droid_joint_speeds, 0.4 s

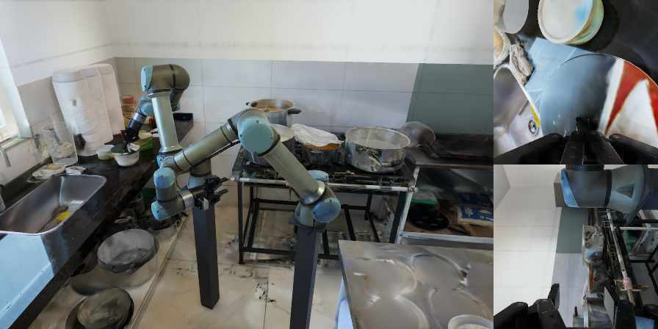R joints -148 -49 80 -31 -123 -269, -196 32 235, 91 -42 0, 0 0 -100, 53. L joints 146 -71 108 -121 -55 170, 54 901 155, -52 25 -82, 74 -35 -58, 0. Camera -1238 -620 947, 79 42 -45, 46 -89 0

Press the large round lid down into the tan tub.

[0.00, 0.00, 0.00, 0.00, 0.00, 0.00, 0.41, 0.00, 0.01, 0.00, -0.01, 0.00, 0.00, 1.00]
